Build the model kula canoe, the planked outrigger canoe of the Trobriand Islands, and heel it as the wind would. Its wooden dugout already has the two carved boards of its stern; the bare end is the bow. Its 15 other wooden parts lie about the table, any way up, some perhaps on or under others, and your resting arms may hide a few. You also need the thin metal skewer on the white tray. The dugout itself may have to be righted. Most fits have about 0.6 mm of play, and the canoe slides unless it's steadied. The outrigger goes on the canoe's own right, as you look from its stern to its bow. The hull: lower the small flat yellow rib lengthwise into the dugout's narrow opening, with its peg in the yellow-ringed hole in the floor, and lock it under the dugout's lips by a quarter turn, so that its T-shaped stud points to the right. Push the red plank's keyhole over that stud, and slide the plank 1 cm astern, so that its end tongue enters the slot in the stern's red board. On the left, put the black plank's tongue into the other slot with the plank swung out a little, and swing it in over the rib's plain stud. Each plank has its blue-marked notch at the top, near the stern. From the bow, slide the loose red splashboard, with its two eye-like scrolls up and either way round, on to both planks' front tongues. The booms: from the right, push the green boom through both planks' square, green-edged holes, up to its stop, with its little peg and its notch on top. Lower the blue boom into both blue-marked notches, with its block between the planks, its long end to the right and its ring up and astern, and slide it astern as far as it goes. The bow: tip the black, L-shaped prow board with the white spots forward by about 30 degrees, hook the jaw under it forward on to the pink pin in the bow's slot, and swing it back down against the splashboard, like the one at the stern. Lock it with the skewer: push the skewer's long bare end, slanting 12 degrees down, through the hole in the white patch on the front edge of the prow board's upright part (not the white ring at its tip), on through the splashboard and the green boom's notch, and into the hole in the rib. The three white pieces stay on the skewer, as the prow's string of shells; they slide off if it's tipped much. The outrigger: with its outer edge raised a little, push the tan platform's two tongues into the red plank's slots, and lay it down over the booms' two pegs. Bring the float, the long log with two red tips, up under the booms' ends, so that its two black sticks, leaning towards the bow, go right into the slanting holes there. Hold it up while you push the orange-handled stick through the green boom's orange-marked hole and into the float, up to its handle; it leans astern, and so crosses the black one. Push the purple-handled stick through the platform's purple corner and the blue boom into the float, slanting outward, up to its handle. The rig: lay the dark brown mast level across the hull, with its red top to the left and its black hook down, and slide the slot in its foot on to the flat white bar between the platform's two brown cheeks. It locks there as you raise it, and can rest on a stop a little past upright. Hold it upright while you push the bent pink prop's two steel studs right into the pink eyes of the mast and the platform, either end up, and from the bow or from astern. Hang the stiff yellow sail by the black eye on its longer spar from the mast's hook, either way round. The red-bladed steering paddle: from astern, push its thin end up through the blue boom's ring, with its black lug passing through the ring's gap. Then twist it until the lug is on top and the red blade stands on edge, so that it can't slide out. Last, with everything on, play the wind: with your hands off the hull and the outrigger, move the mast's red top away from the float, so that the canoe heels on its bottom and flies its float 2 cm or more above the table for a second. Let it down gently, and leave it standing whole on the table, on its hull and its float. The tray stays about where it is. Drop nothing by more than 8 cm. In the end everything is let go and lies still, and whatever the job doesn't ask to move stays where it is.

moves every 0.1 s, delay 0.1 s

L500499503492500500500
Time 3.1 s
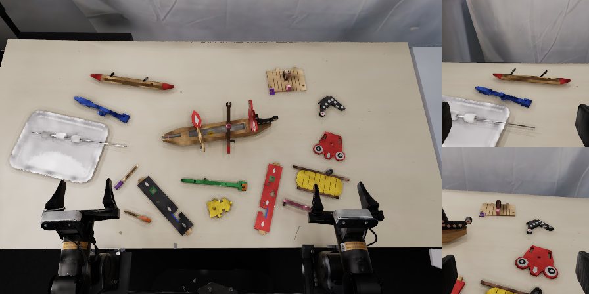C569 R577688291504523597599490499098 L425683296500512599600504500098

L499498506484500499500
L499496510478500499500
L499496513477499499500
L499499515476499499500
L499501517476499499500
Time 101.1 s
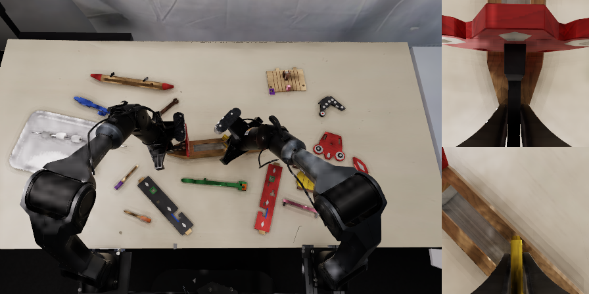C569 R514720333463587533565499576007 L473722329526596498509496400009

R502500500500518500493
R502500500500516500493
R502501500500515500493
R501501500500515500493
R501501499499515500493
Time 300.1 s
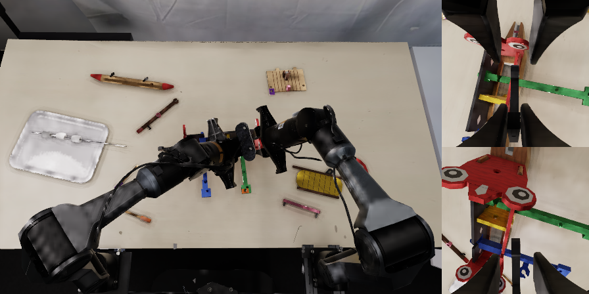C569 R528693319458590509531523408026 L518690317542585532525524406009

R502505498
R501504498
R500503499
hold
hold
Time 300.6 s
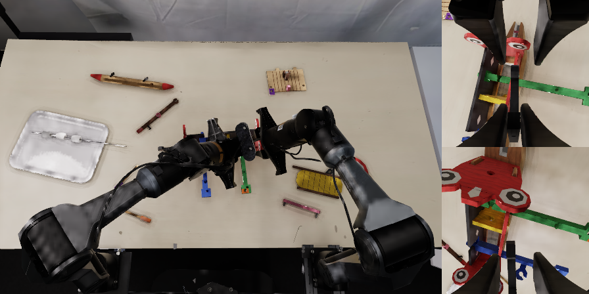C569 R528694318459591507530521407026 L518690317542585532525524406009

hold
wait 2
R495505503501500501500
R491509505502500501500
R489510506503501501500
R490507505503501502500
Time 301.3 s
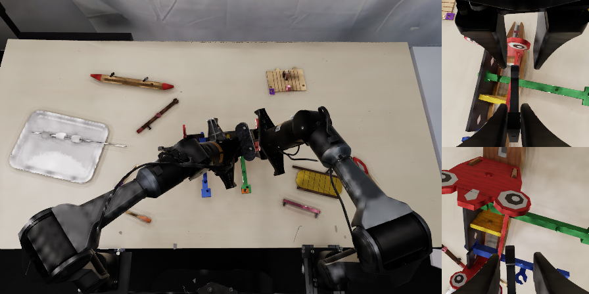C569 R527697318459591508531522407026 L518690317542585532525524406009

R492505504502501502500
R493505504
R494506503
R494507503
R495504503
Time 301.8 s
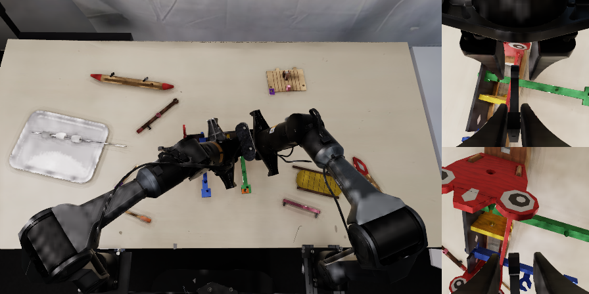C569 R524700319459591509530523407026 L518690317542585532525524406009

R495504503
R496504503
R496502502
R497500502
R498499501
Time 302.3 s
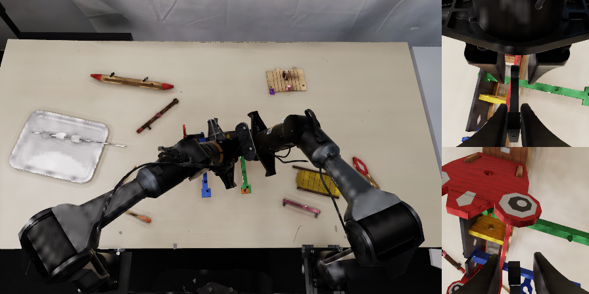C569 R523702320459591509530523407026 L518690317542585532525524406009

R498499501
R498499501
R498498502
R498498501501500501473
R499499501501500501473
R500499501501500500488
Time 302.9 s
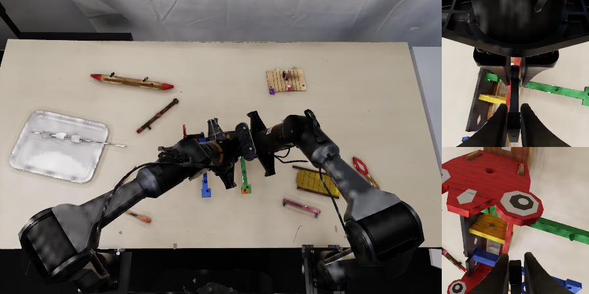C569 R523702320458590510529524407010 L518690317542585532525524406009

R500499500500500500492
R500499500500500500492
R500499500500500500492
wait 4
L500500500500500500514
L500500500500500500514
L500500500500500500510
hold
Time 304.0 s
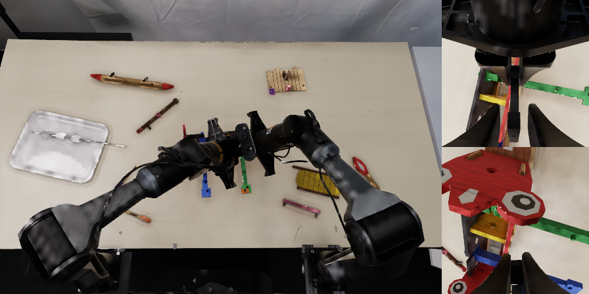C569 R523702320458590510529524408008 L517690317542585533525524406020

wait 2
L493489495
L485477491
L484478491
R507496505500501500492 L477493502498501505500
R514493510501503501492 L471507513496502507500
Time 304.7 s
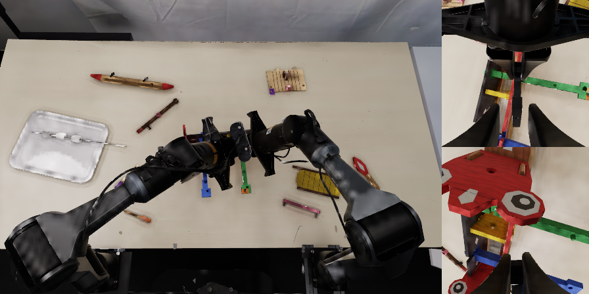C569 R523702320458590510529524407008 L514683316542584534525525406021

R520491515501504501492 L465514520496502509500
R516493511 L475512513496502507500
R516492510501502501492 L474514511496503507500
R518492510501503501492 L470517513495503507500
R521490512502504501492 L464520516494504508500
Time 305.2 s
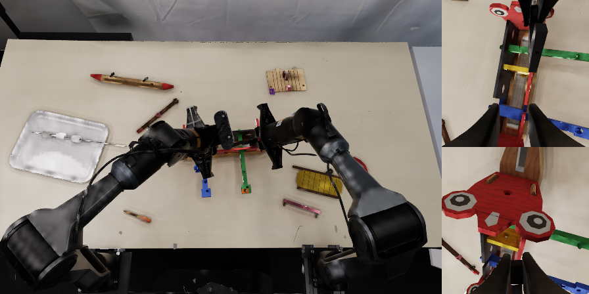C569 R529699325458590513524525406008 L503685323537588531521525406021

R515492509502503501492 L473518510494503506500
R516490509502502501492 L472519507494504505500
R519489510502503501492 L468520508493504505500
R524487512502504501492 L462522510492505506500
R517490509502503501492 L472518505493504505500
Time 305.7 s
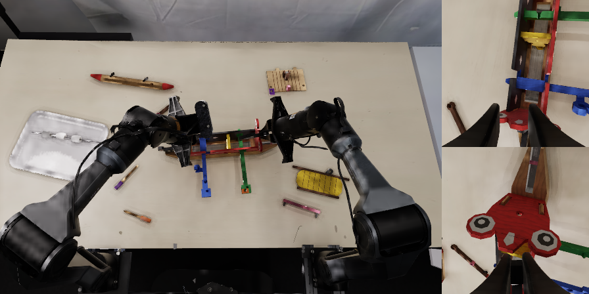C569 R536697329458589516519526405008 L490689329532591527517523404021

R518491508501503501492 L472519502493505503500
R521491508501503501492 L469520502492505502500
R526490510501504501492 L462523504491506502500
R519493507 L473519501492505502500
R519502507497502501492 L480527495490504502500
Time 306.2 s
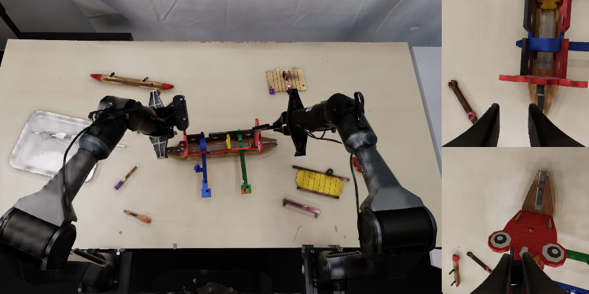C569 R545693333458589520513527405008 L477694334530593521511519402021

R521511507494502502492 L484537490486503502500
R522515507492502503492 L485541489485503502500
R515521504491501503492 L488538487486503502500
R507525502490500503492 L494533486487502502500
R502525500490499503492 L497529486488501501500
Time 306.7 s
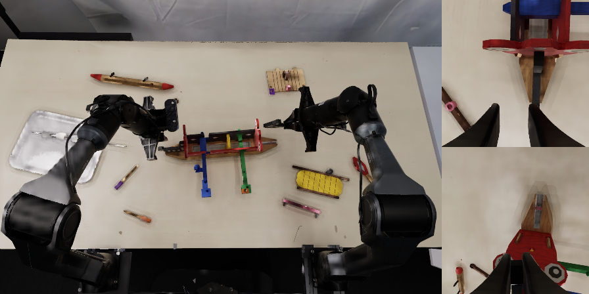C569 R552698335457589513510519402008 L471705333528596509508507401021

R501523499491499503492 L498528486489501501500
R501521498492499503492 L498526486489501501500
R500520498492499503492 L498526486489501501500
R500514499495499502492 L498519488491500501500
R500512498495500502492 L499513489493500500500
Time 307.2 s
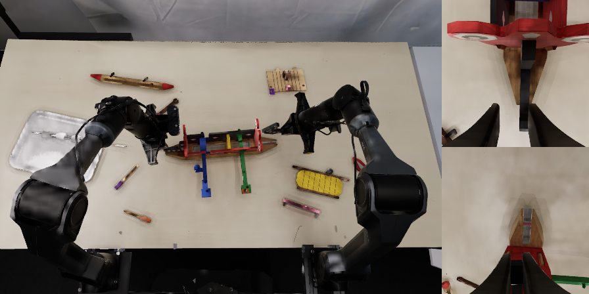C569 R552707335454589502510508401008 L470714331526597500507498400021

R501512498495500502492 L499508491495500500500
R501513498495500502492 L499507492495501500500
R501509499496500502492 L499507492496501500500
R501508499497499502492 L499506492496501500500
R500508499496499502492 L499505493496500500500
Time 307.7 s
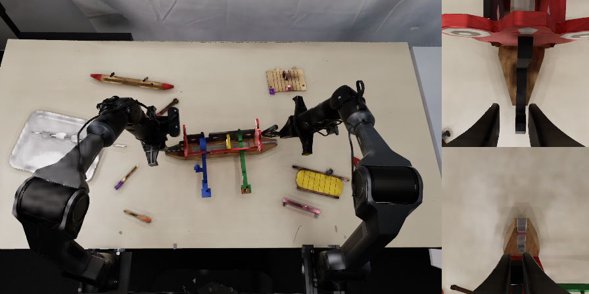C569 R552711334453588497511502401008 L470715330526597498507496400021

R500509498496500502492 L500503495497500500500
R501510497496500502492 L500502497
R501509497496500502492
R501506498497500501492
R501504498
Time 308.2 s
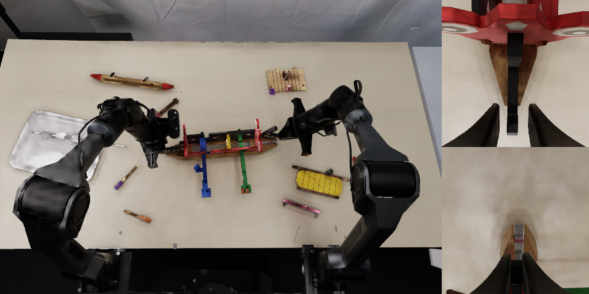C569 R551714334452588493511498401008 L470717328526597495507493400021

R501502499
R501502499
R501502499
hold
hold
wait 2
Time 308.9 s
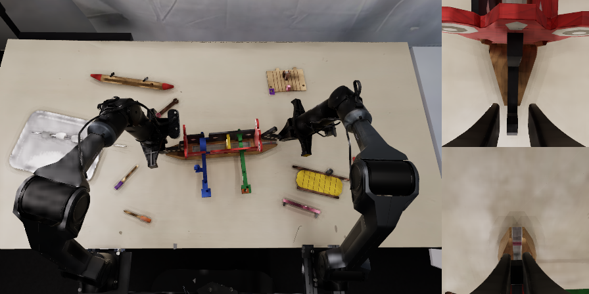C569 R552715334452587492511497401008 L470717328526597495507493400021

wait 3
R499503500 L503504501501501499500
R499505500 L506507501502501499500
R499507500 L508508503504501499500
R499508500 L506508504504500499500
R500509500 L507507505503500499500
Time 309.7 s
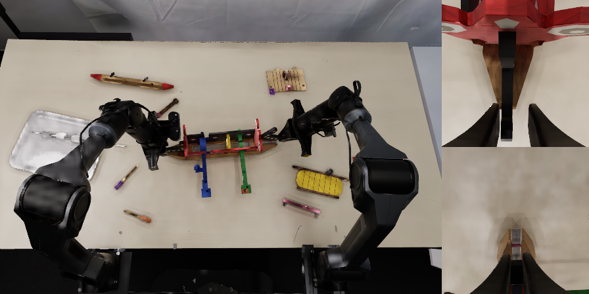C569 R551716334451587491512497401008 L470719327526596495507492401021

R500510500 L506508505
R500509499 L505505504
R500507499 L504504504
R500504499 L504504504503501500500
R500504499 L504503504503501500500
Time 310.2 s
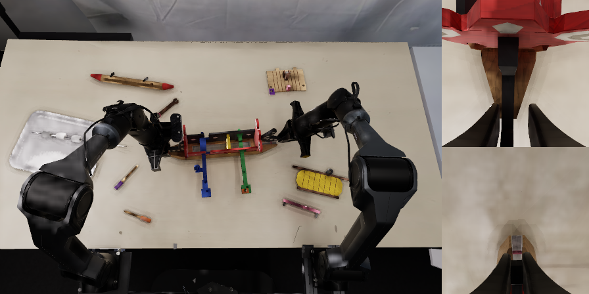C569 R551718334451587491512497401008 L471721327527596495507493401021

R500503499 L504502504
R500503500 L503500504
L503500504
L503500503
L503500503
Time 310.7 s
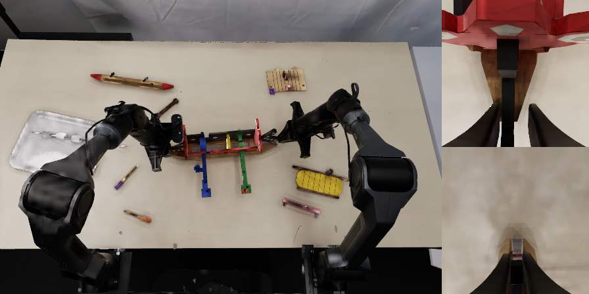C569 R552718334451587492511497401008 L472722327526596495507493400021

L502500503502500500479
L501499502501500500479
L501499500500500500492
L500499500500500500492
L500499500500500500492
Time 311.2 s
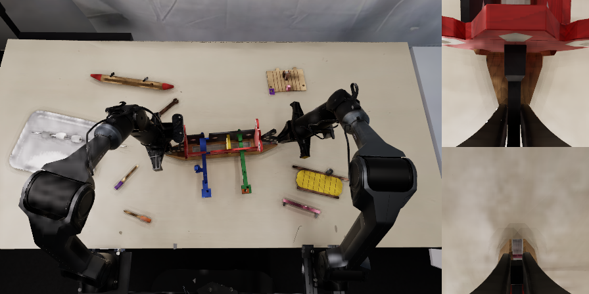C569 R551719333452587492511497401008 L472722328526596497507495400009

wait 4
R500501500
R500503500
R500505500
R501506500
R501506500499500499492
R501505500
R501505500
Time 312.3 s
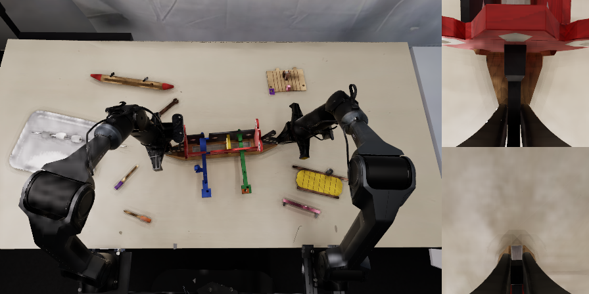C569 R551721333452587491511496401008 L472722328526596497507495400009

R502505500
R503504500
R504503500
R505502500
R506502501
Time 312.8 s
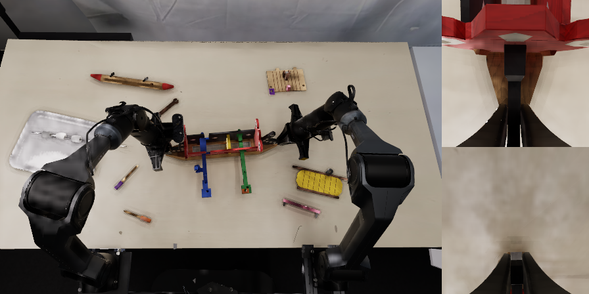C569 R552722333452587491512496401008 L472722328526596497507495400009

R507503501
R508503501
R507502501
R506502501
R506502500
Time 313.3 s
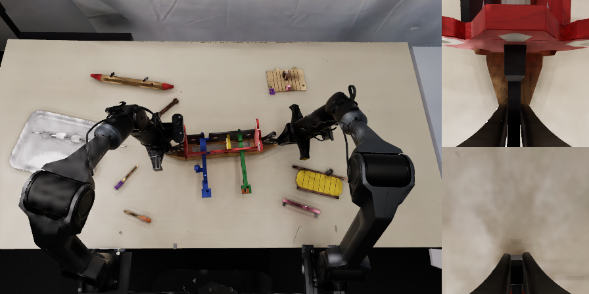C569 R552722333452587491512497401008 L472722328526596497507495400009

R506502500
R504501500
R502500500
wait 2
R500498500500500495492
R498497500501500490492
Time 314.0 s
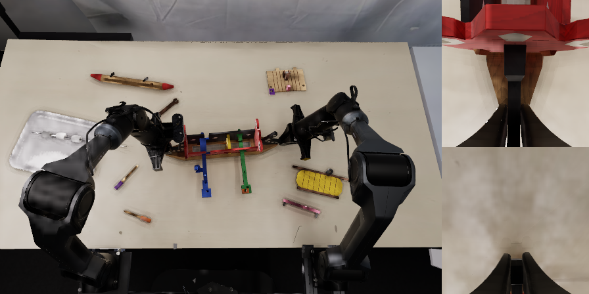C569 R553723333452587491511496401008 L472722328526596497507495400009

R498496500501500486492
R499495501502499484492
R498495501502499483492
R498495500502499483492
R498496500501500484492
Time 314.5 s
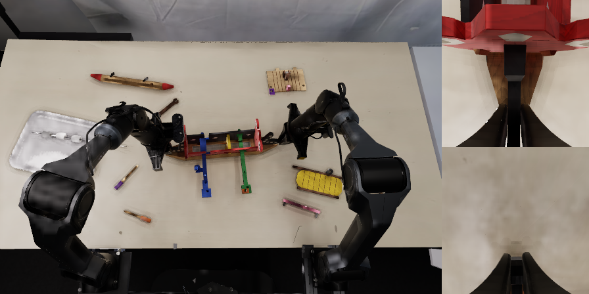C569 R553721333469595492511495401008 L472722328526596497507495400009

R498496500501500484492
R498496500501500486492
R498497500501500487492
R497497500501500488492
R497497500501500489492
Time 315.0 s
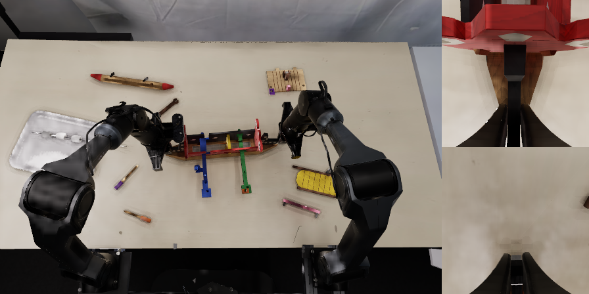C569 R552720333488599494510495401008 L472722328526596497507495400009

R497497499501500489492
R497497499501500489492
R497498499501500492492
R498499500500501495492
hold
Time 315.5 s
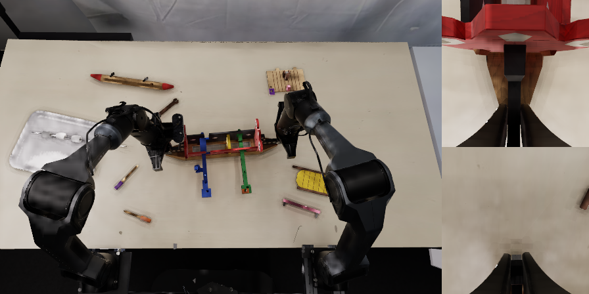C569 R551719333501600495510495401008 L472722328526596497507495400009

hold
hold
hold
hold
hold
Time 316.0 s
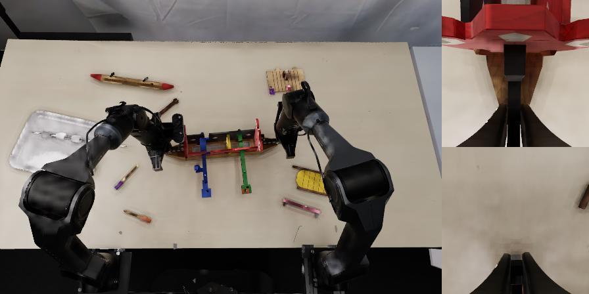C569 R551719333503600495509495401008 L472722328526596497507495400009

hold
hold
hold
R499500500500500501514 L500500500500500500514
R499500500500499501511 L501500500500500500513
R499500500500499500507 L500500500500500500509
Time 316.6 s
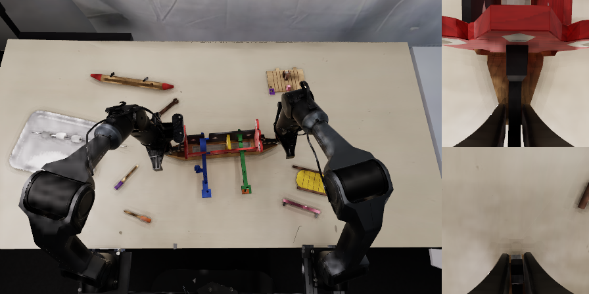C569 R551719333503600494509494401014 L472722328527596497507495400015

R499498501
R499498501
R499498501
R499484501 L500486500
R499469500 L501472500
R492458498504495504500 L494458499499500502500
R485454496506490507500 L487452497499501504500
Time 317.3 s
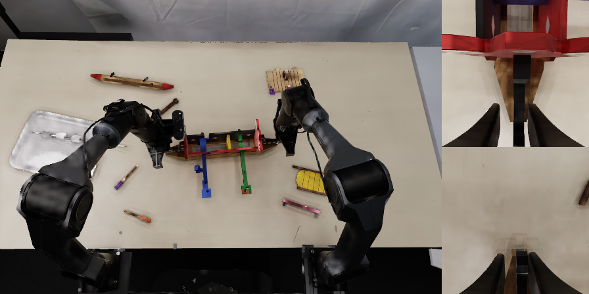C569 R551715334503600496510495401018 L473716330527596499506497400020

R477456495508486510500 L473475496497501511500
R473459493509484511500 L463499496497501518500
R480471493507488508500 L467511497497500516500
R481471492508488508500 L466518498497501517500
R480469491509486509500 L464523498496502519500
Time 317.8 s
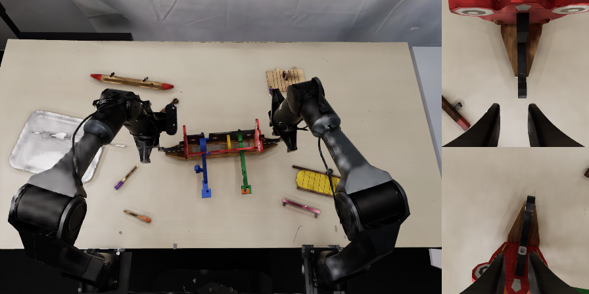C569 R543699333491599507526509404018 L464709330513599499504498400020

R483475492507489507500 L470521497496502516500
R481472492508488508500 L466521497497502518500
R480469491510487508500 L463521498497503520500
R484474492509489507500 L470518498497502516500
R483472490510488507500 L469517500498504518500
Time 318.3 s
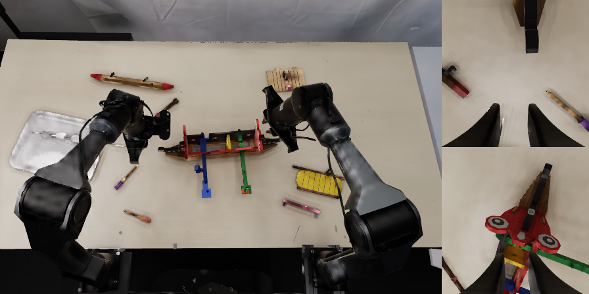C569 R536688331480597516540523411018 L451715331490599497501497400020

R482469488511486508500 L467517502499505519500
R485475490509489506500 L473514501499504516500
R484471489511488507500 L471513503499505517500
R483468487512487507500 L469512506500506519500
R486474489510489506500 L475510505500505515500
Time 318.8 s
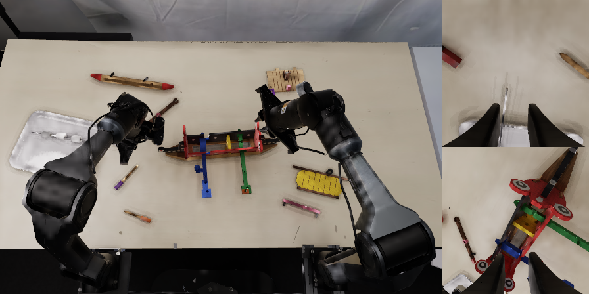C569 R530677327468592524551538423018 L440720332469595498495497400020

R485471487512489507500 L474509507501507516500
R484469484513487507500 L473508509501508518500
R487475487511489506500 L478508507501507515500
R485476484511487506500 L487507504500504509500
R482477481512485506500 L494505500499502504500
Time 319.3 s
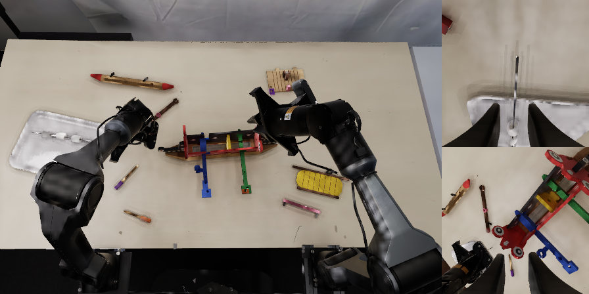C569 R525666322456584531558553439018 L431722335450587504487497401020

R478484476512481506500 L497505499
R476492474511479506500 L498505499
R476509475507479505500 L498505499
R477521476504480504500 L498504498
R481522481502483503500 L499502499
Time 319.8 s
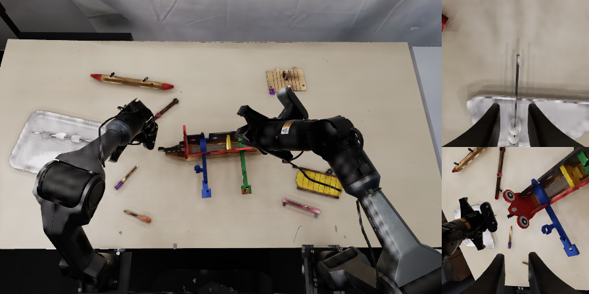C569 R517665313443577527568563462018 L430723335449586504486496401020

R483525481502484503500
R483528481501484503500
R483531481501485503500
R488522487500490502500
R491518489501492502500
